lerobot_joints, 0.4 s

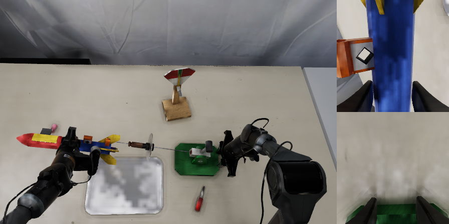R joints 0 111 -52 25 40 73, 300 -242 17, 1 24 -97, -100 5 0, 40. L joints -21 74 -30 63 23 24, 306 263 136, 69 14 -71, -72 23 -65, 39. Camera -4 -3 926, 48 -5 -88, -2 -100 4
{"right_j1.pos": 0.4, "right_j2.pos": 111.2, "right_j3.pos": -51.6, "right_j4.pos": 25.3, "right_j5.pos": 40.1, "right_j6.pos": 72.8, "right_grip.pos": 41, "left_j1.pos": -20.9, "left_j2.pos": 74.5, "left_j3.pos": -29.6, "left_j4.pos": 63.0, "left_j5.pos": 22.9, "left_j6.pos": 24.3, "left_grip.pos": 40}

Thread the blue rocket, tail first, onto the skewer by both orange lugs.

{"right_j1.pos": 0.4, "right_j2.pos": 111.2, "right_j3.pos": -51.6, "right_j4.pos": 25.3, "right_j5.pos": 40.1, "right_j6.pos": 72.8, "right_grip.pos": 41, "left_j1.pos": -23.3, "left_j2.pos": 74.9, "left_j3.pos": -29.6, "left_j4.pos": 63.9, "left_j5.pos": 24.4, "left_j6.pos": 22.1, "left_grip.pos": 0}
